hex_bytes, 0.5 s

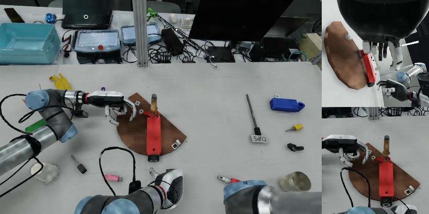R 37 765 140, -38 61 69, 86 50 2, 64, tips -29 98 197, -28 176 197, -52 159 185, -19 106 114, -62 116 85. L -120 687 341, 51 -37 -78, -85 -7 -52, 61, tips -66 -93 182, -64 -171 185, -84 -159 173, -37 -102 119, -79 -117 77. Camera 844, 4 86 50, 100 -5 0

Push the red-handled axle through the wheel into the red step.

B4281E69A84F5CB5767778008008007FC7E97FB8008008008008008008008008008008008008008008006E5800800800800800800800800800800800800800800800
